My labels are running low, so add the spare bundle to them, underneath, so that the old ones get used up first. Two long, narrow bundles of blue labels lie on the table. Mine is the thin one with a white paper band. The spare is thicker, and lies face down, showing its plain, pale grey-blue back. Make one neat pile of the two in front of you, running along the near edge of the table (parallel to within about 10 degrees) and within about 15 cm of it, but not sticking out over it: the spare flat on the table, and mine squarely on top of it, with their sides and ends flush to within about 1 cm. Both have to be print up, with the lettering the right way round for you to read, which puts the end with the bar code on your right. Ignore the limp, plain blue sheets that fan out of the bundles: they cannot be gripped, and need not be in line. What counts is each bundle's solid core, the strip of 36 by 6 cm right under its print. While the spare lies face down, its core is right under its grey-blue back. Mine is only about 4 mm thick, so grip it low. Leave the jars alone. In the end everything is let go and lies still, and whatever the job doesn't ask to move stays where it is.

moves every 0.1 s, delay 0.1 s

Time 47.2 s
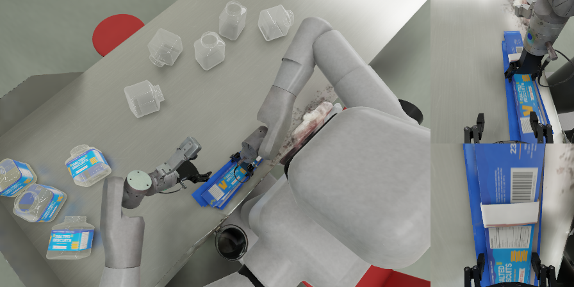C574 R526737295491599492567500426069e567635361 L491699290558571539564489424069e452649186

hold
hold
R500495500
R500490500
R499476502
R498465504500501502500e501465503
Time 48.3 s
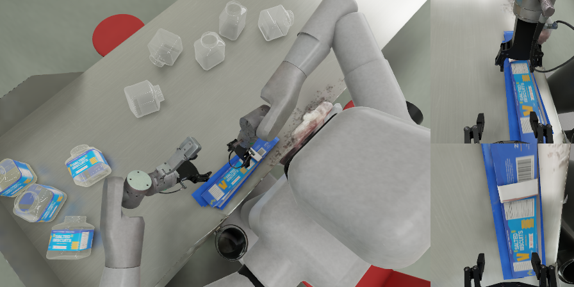C574 R519716303488598486554494416069e575619364 L491699290558571539564489424069e452649186

R490486510499504500500e498477497
R496493506
R498497503
hold
hold
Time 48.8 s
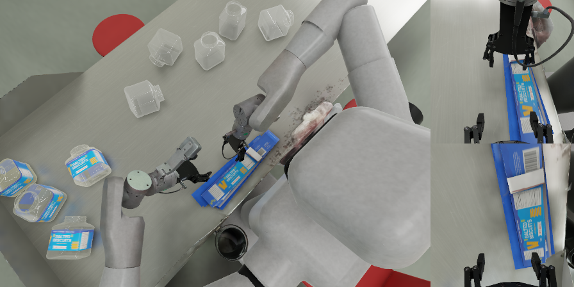C574 R517713306488598485551493414069e576613364 L491699290558571539564489424069e452649186

hold
hold
hold
hold
hold
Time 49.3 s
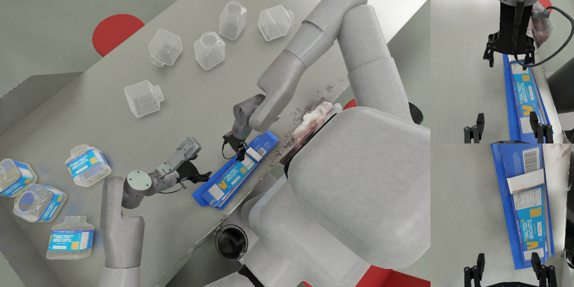C574 R517713306488598485551493415069e576613363 L491699290558571539564489424069e452649186

hold
hold
hold
hold
hold
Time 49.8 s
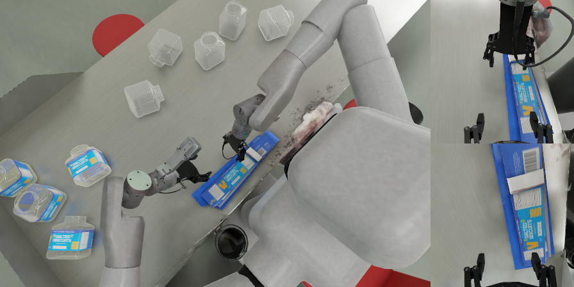C574 R517713306488598485551493415069e576613363 L491699290558571539564489424069e452649186

done
